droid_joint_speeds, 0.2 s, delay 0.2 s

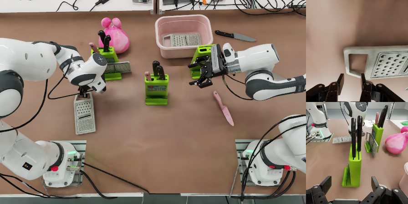R joints -66 63 85 -153 -62 171 -23, 355 -140 246, 2 83 -56, 100 -2 0, 84. L joints -32 13 6 -145 33 129 26, 348 460 51, -12 55 -82, -98 -17 3, 36. Camera -45 29 1035, 32 1 -95, -1 -100 -1

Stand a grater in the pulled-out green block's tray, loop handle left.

[0.00, 0.01, 0.00, 0.01, 0.00, -0.01, -0.01, 0.01, 0.00, 0.00, 0.00, 0.00, 0.02, 0.00, -0.01, 0.56]
